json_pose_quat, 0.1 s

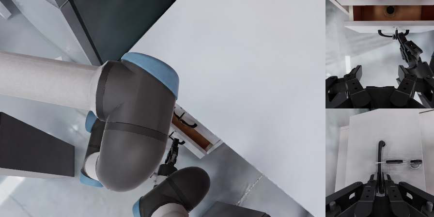R 243 -87 189, 95 9 -29, 30 -11 95, 8. L 210 10 358, 7 -3 -100, -34 -94 0, 68. Camera 60 -102 1585, 21 8 -97, 36 -93 0
{"right": {"position": [0.243, -0.087, 0.189], "rotation": [0.369, 0.580, 0.557, 0.466], "gripper": 0.008}, "left": {"position": [0.210, 0.010, 0.358], "rotation": [0.007, 0.984, -0.171, 0.038], "gripper": 0.068}}

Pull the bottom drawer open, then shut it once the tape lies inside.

{"right": {"position": [0.260, -0.093, 0.189], "rotation": [0.369, 0.581, 0.556, 0.467], "gripper": 0.000}}
